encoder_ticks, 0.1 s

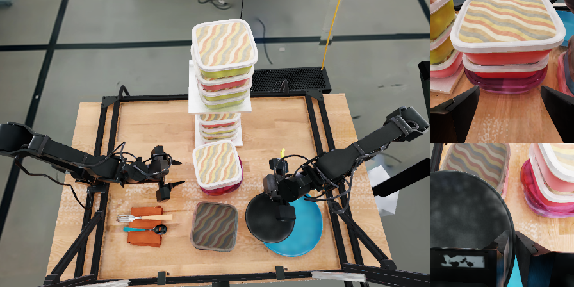R joints 26 76 57 -42 11 25, -110 -156 175, -4 52 -85, 100 -2 -6, 5. L joints -12 69 21 16 -20 -11, -15 130 128, 16 -85 -50, -99 -17 -2, 65. Camera -256 16 968, 38 -2 -92, -4 -100 0
2342,2909,2702,1572,2174,2329,5,1906,2831,2285,2227,1822,1927,65

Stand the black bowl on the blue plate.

2356,2877,2666,1573,2180,2343,0,1906,2831,2285,2227,1822,1927,66
